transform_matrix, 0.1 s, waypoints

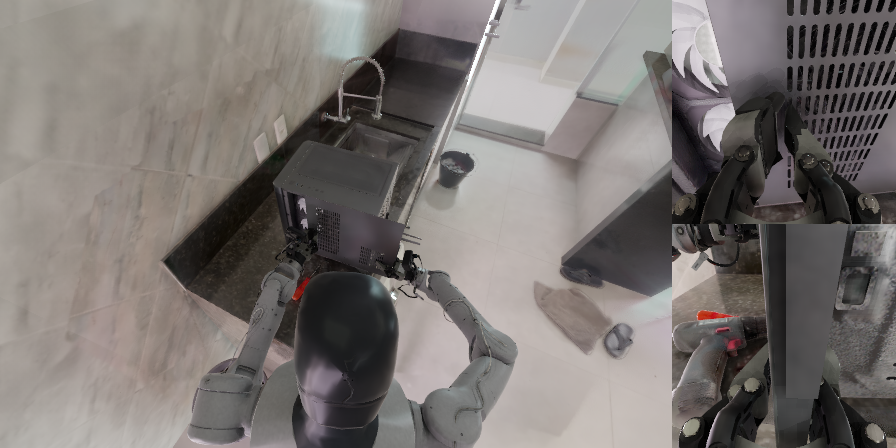R 535 -124 127, 28 95 14, 96 -28 1, 8. L 593 120 201, 92 -38 6, -38 -92 0, 0. Camera -68 -1 1101, 62 4 -79, 8 -100 1
right matrix: -0.045 0.959 0.279 0.535 -0.130 -0.283 0.950 -0.124 0.990 0.007 0.137 0.127; gripper: 0.008
left matrix: -0.055 -0.385 0.921 0.593 0.026 -0.923 -0.384 0.120 0.998 0.003 0.061 0.201; gripper: 0.000

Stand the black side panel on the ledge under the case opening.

right matrix: -0.044 0.960 0.278 0.535 -0.124 -0.281 0.952 -0.126 0.991 0.007 0.132 0.124; gripper: 0.025
left matrix: -0.052 -0.384 0.922 0.593 0.023 -0.923 -0.383 0.120 0.998 0.002 0.057 0.201
